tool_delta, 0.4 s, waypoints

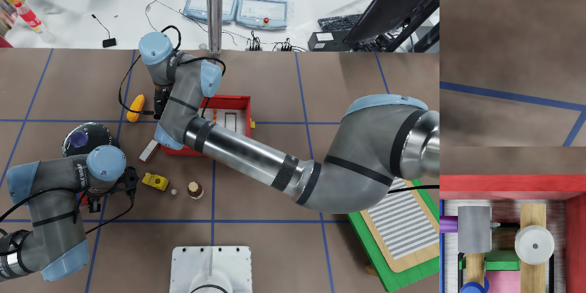R -141 669 380, 0 100 0, -100 0 5, 23. L -408 688 93, -56 82 -12, 21 0 -98, 50. Camera 788, 1 93 36, 100 -1 0

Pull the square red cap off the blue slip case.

R502502502500500500477 L500500500500500500460
